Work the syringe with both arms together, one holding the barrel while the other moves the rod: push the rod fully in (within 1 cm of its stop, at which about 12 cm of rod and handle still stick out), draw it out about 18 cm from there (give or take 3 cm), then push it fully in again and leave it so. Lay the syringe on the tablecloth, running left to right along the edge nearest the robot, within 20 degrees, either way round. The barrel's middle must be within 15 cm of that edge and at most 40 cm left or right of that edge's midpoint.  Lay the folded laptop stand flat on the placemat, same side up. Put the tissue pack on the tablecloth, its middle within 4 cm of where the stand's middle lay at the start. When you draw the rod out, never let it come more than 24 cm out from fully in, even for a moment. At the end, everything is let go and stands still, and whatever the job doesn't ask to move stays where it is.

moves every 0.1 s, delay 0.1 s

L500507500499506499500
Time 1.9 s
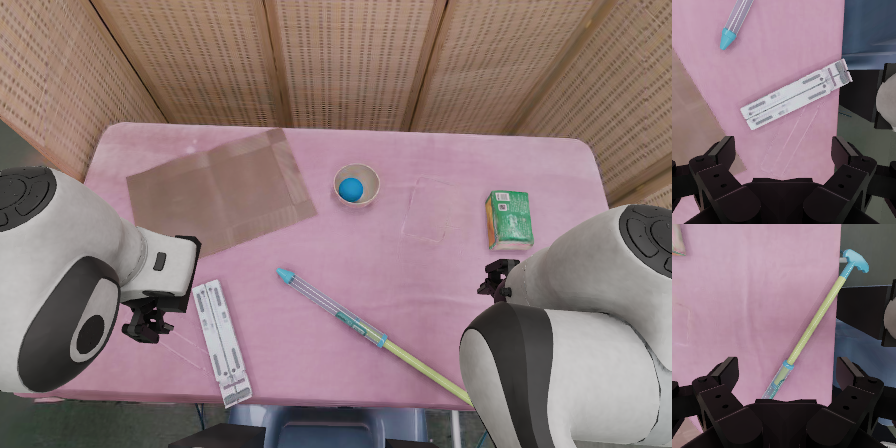C567 R558645271499600497494497400085e549558155 L434647282499600496494496400085e425558167

L499514499499512497500
L499527498498521495500
L498538498497528493500
L498546498496532493500
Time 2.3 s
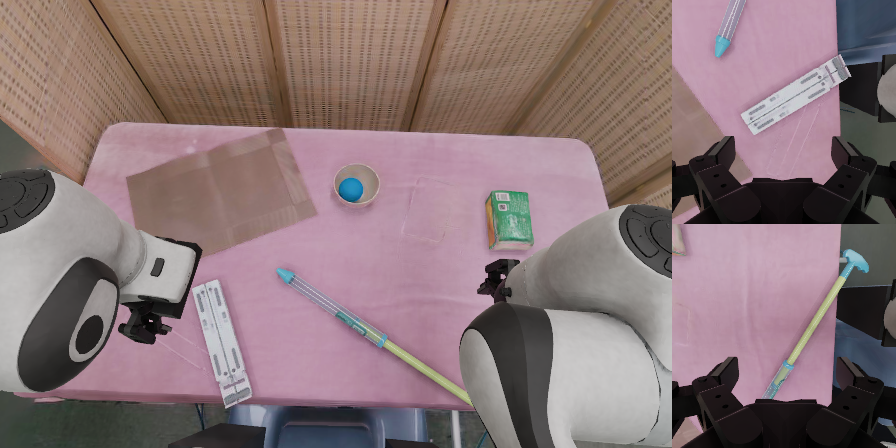C567 R558645271499600497494497400085e549558155 L434649281501600495481496402085e424558168

L497548498496533493500
L497549499496534493500
L497548499496535493500
L496547499496535493500
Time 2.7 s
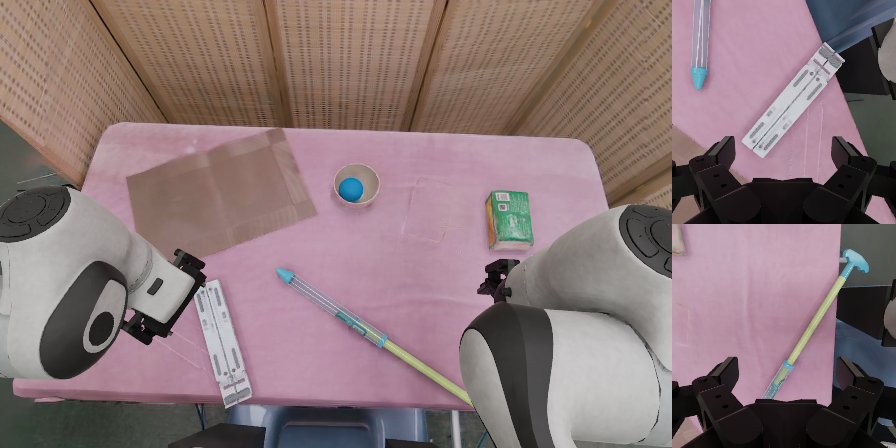C567 R558645271499600497494497400085e549558155 L434661280507599490450495414085e420556175

L496547499496535494500
L496547499496535494500
L496548499496535494500
L495543499496530495500
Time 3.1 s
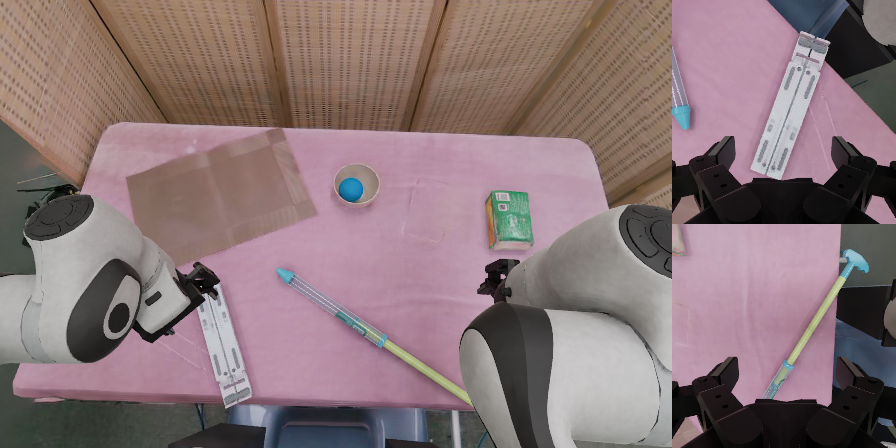C567 R558645271499600497494497400085e549558155 L433673280510598484423497436085e418553186

L495538499497526496500
L496528500497519497500
L497521501498514498500
L498513502499509499500
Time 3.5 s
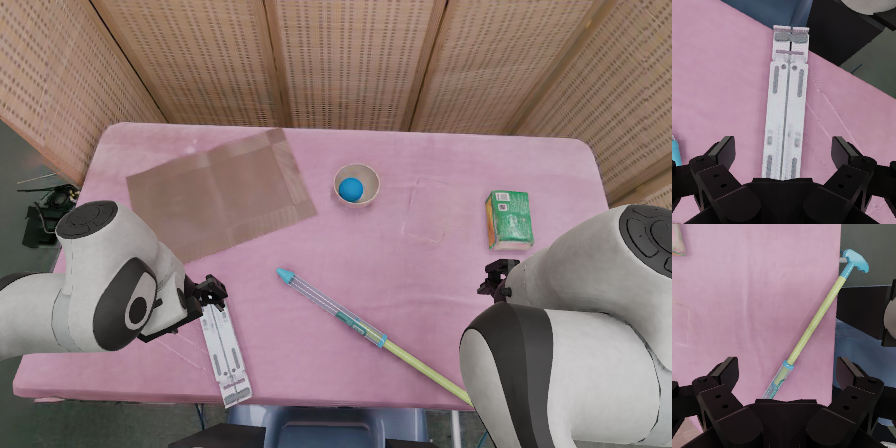C567 R558645271499600497494497400085e549558155 L432683279510597478410499456085e419551196

L498508503500505499500
L498505504500503499500
L498504503
L499504503
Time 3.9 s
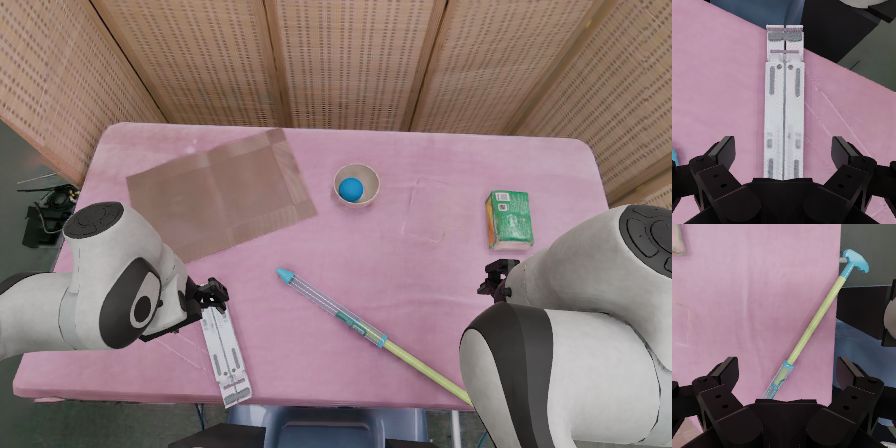C567 R558645271499600497494497400085e549558155 L432684279509597477408500461085e419551198

L499504503
L499504502
L500504502
L500503501
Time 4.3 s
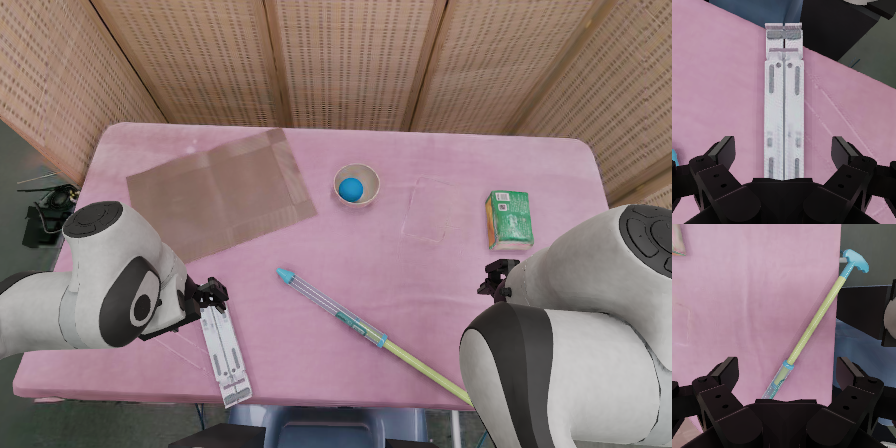C567 R558645271499600497494497400085e549558155 L432685279510597477408500462085e419551199

hold
hold
hold
hold
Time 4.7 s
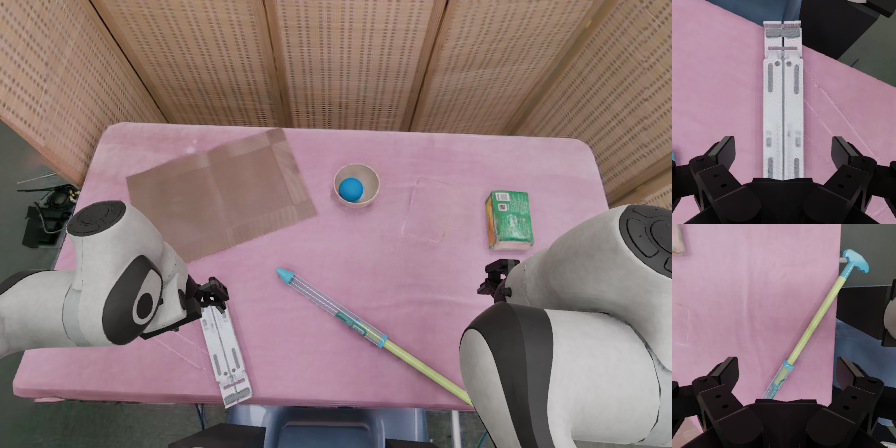C567 R558645271499600497494497400085e549558155 L432685279509597477407500462085e420551200

hold
L505517490
L509536480
L512554470
L514564463
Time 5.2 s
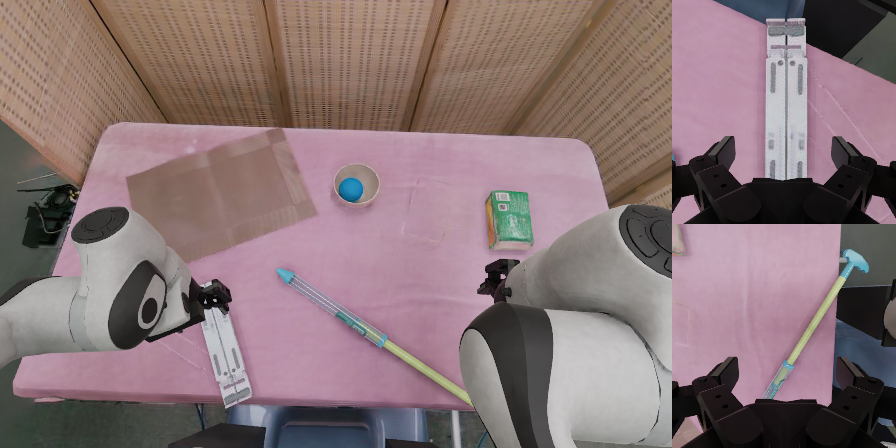C567 R558645271499600497494497400085e549558155 L433690278510597478408501462085e421551203

L511561465
L508554471
L504544480
L502536486
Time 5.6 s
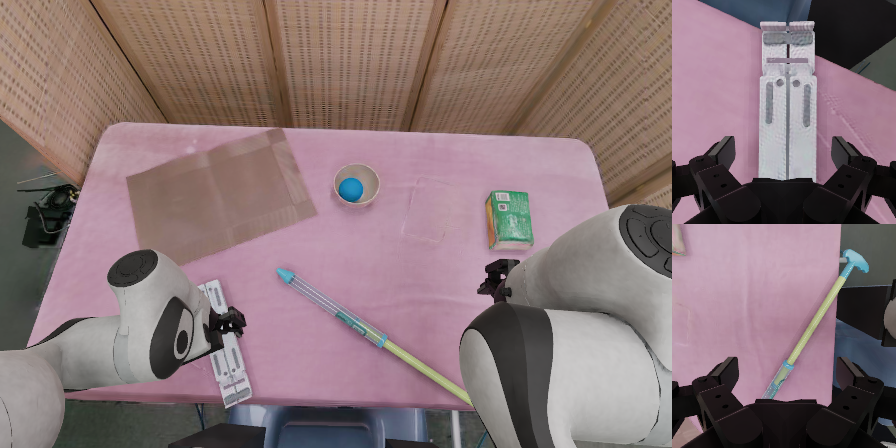C567 R558645271499600497494497400085e549558155 L437705269511597478408502461085e425551213

L501526491
L500518494
L501510496
L502504498
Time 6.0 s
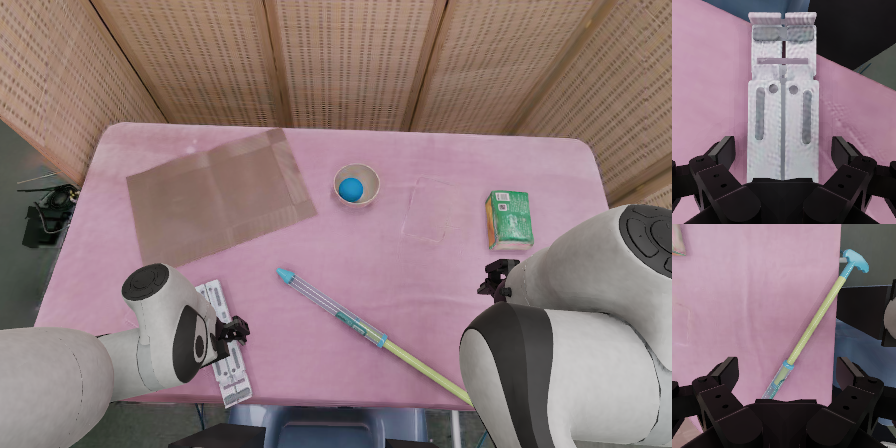C567 R558645271499600497494497400085e549558155 L437714266510597477408500461085e431553223

L503501499
L503500500
L503500500
L503501499
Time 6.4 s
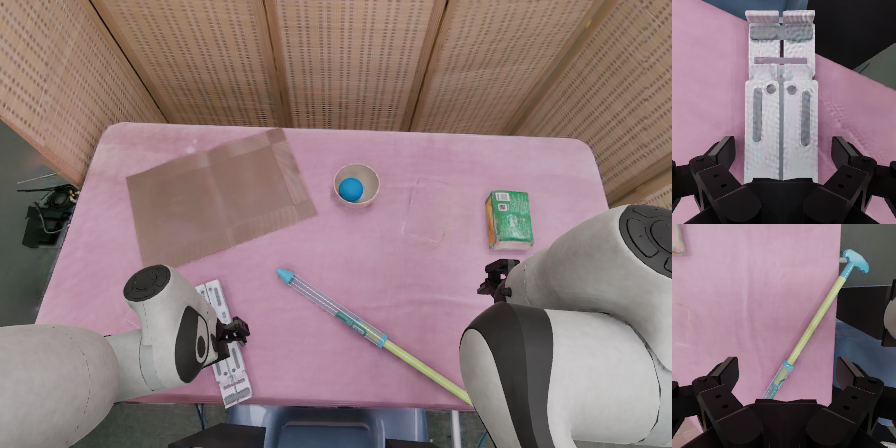C567 R558645271499600497494497400085e549558155 L437715266510597477408500462085e431554224

L502501499500500500460
L500501499500500500460
L499501499500500500460
L498501499500500500460
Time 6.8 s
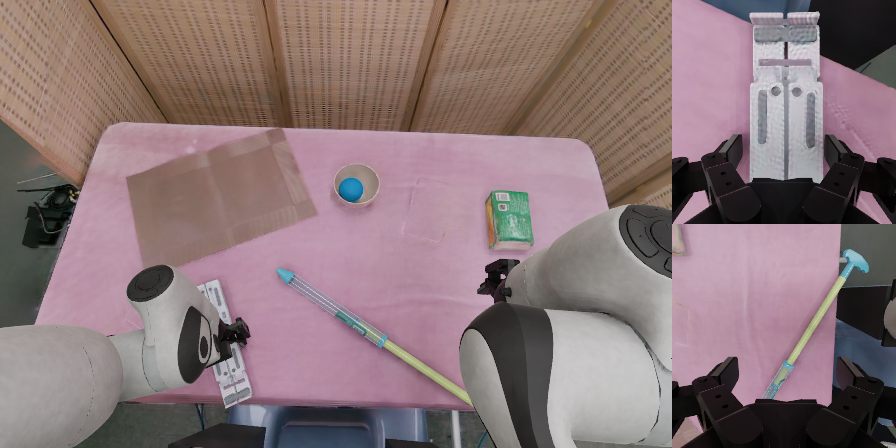C567 R558645271499600497494497400085e549558155 L438715266510597477407500462068e432554224

L498500499500500500460
L498500499500500500460
L498500499500500500460
L498500499500500500460
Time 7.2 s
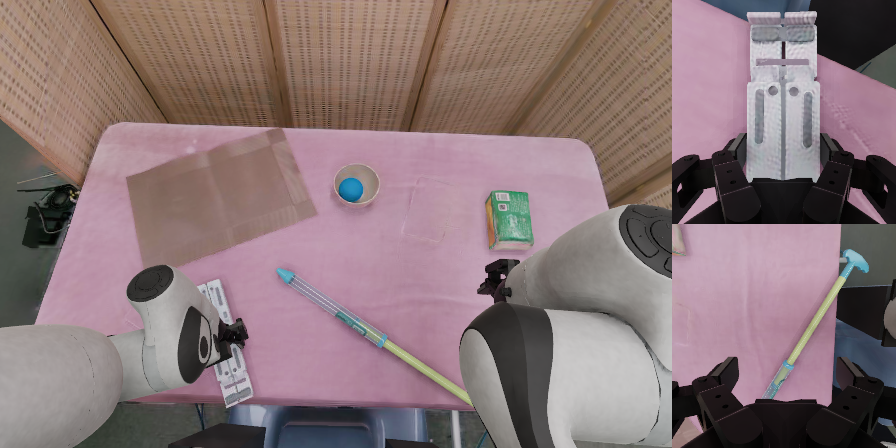C567 R558645271499600497494497400085e549558155 L438715266510597477407500462061e432554224

L498500499
L498500499
L498500499
L498500499
L498500499
L498500499
L498500499
L498500499
L499483499
L500467499
L500452503
L503440508501497498490
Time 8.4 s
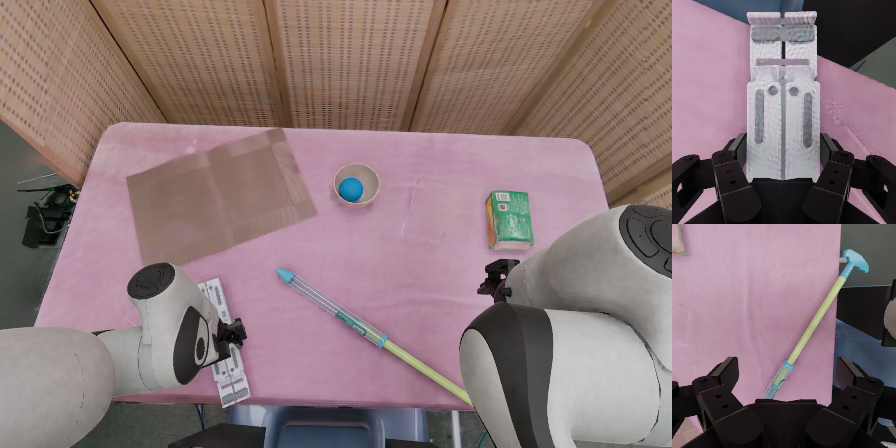C567 R558645271499600497494497400085e549558155 L437714266508597477407499464061e431553223

L502446521502490498490
L499456532502483499490
L498470529500484500490
L495483533498483500490
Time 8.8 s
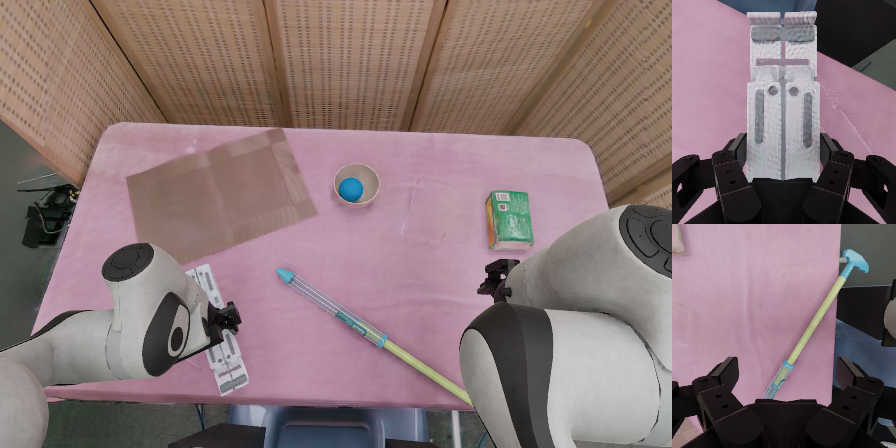C567 R558645271499600497494497400085e549558155 L437700273511597480410501457061e423551209

L495490537497482500490
L494495539497481500490
L493497544496481500490
L493499546496480501490
